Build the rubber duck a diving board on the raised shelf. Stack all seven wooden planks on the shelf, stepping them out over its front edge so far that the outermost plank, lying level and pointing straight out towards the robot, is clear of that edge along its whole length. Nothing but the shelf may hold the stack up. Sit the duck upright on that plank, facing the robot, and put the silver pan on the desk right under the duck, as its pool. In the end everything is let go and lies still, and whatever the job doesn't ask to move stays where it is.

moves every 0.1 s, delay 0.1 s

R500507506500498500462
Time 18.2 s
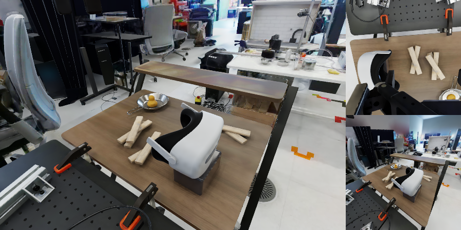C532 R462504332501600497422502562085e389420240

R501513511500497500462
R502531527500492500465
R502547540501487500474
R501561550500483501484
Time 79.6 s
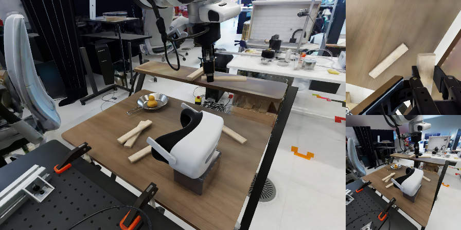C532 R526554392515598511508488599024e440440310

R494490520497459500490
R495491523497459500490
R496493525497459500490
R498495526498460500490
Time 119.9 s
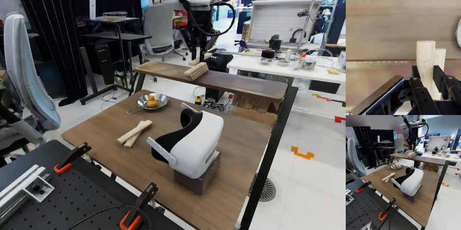C532 R518544408499600500417499556023e448451314

hold
R496502503
R493504506
R488509511
R486512513
R486513514
R490511512
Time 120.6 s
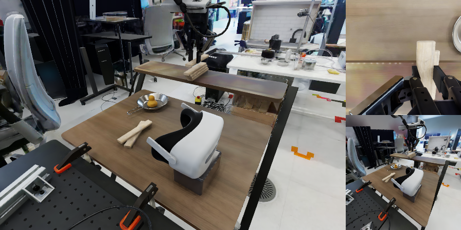C532 R515546410498600500416499555023e447452315

R495510510500502498490
R498509508501503498490
R500510508501503498490
R500510507501502498490
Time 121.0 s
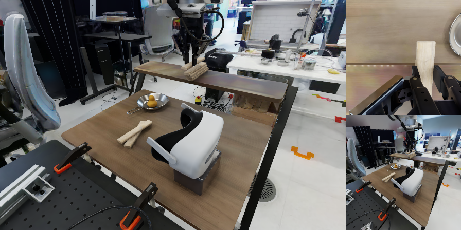C532 R512549412498600499416499555023e447453317

R499510507501502498490
R500509506501502498490
R500508506501502498490
R501506505501502498490
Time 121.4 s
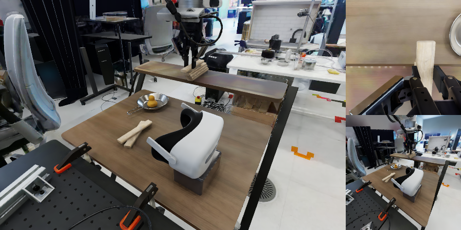C532 R512551412498600499416499555023e447454317

R501504504501502498490
R501502504501502498490
R501501504501502498490
R500501504501502498490
R500501504501502498490
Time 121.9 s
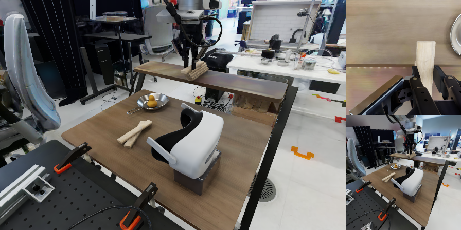C532 R512552413499600499416499555023e447454318

R500501503
hold
hold
R501501498
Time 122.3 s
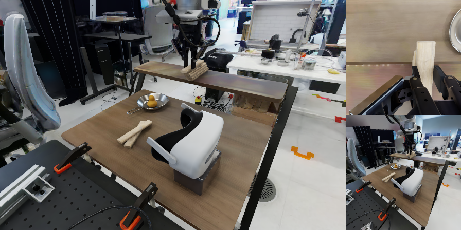C532 R512552414500600500417500556023e447454318

R501501497
R500501498
R499500498
hold
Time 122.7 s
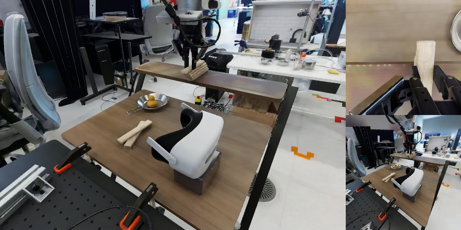C532 R512553414500600500417500556023e447455318

hold
hold
hold
hold
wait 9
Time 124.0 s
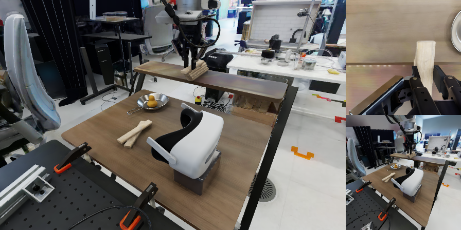C532 R512552414500600500417501556023e446454318

hold
hold
R500501500500500501524
R500500501500500501524
R500500501500500501524
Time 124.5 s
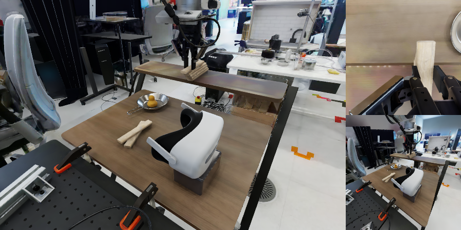C532 R512552413500600500417501556027e446454318

R500500501500500501517
R500500501500500501508
hold
hold
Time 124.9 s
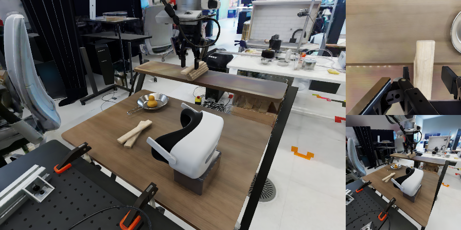C532 R512552413500600500417500556048e446454318

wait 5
R501492500
R501484500
R486474489500501500500
R471466478
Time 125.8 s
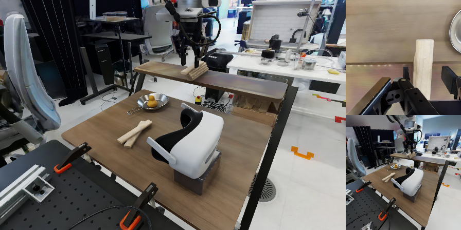C532 R512550414500600500417500556048e446453317

R450473461500503500500
R432482448500504500500
R423501441500505499500
R419516436500506499500
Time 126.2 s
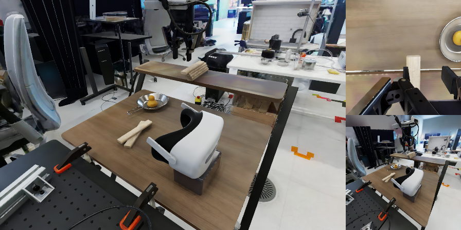C532 R502543407499600499418499558048e440442311

R423534437501506498500
R429545439501506498500
R437553445502505498500
R444557451502503498500
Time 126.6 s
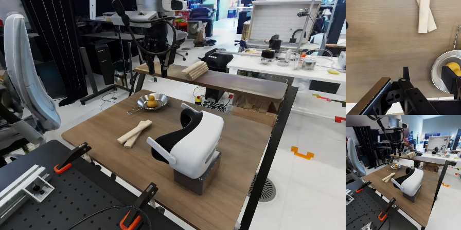C532 R482553392498600498421500562048e432431302

R453553460502502498500
R459548467502501498500
R468537475503501497500
R475529482503501497500
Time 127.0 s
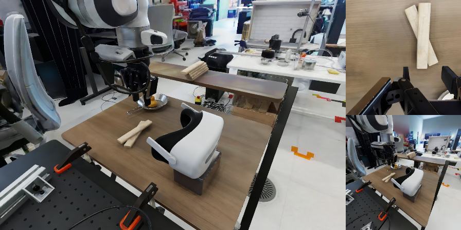C532 R469572379498600498423500563048e429430301

R482519489502501498500
R487513494
R492507498502500498500
R493504501502500498500
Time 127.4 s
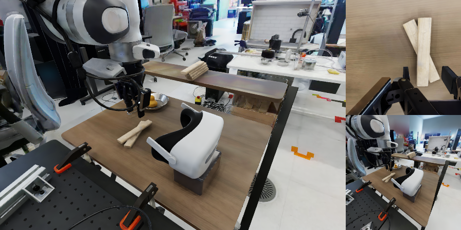C532 R466576376498600498423499564048e429430302

R494502501502500498500
R494502501502500498500
R494502501502500498500
R494502501502500498500
R494501500
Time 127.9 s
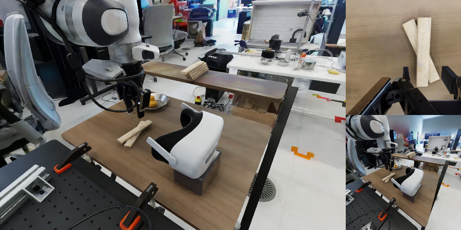C532 R465577376498600499423499564048e429430302

R496500500
hold
R501498499
R501498499
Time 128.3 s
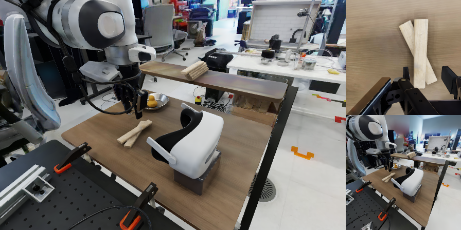C532 R464578376499600500423499564048e428430302

R501498499
R501498499
R501498499
R501498499
R501498498
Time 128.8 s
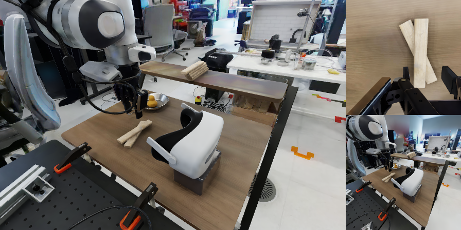C532 R464577377499600500423500564048e428430302

R501499498
hold
hold
hold
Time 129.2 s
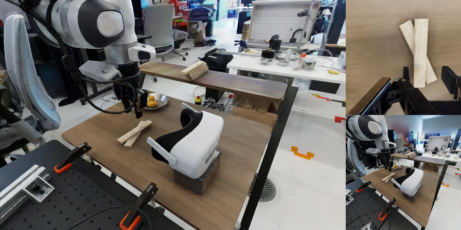C532 R464577376500600500423500564048e428430302

hold
R500507499
R499514500
R498524500
R498531502
R498534504
R499530505
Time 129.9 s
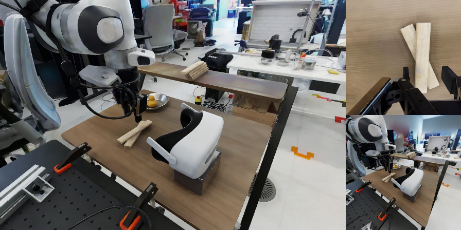C532 R463581375499600500423500564048e429431303

R500527506
R501522507
R502520508
R502519509
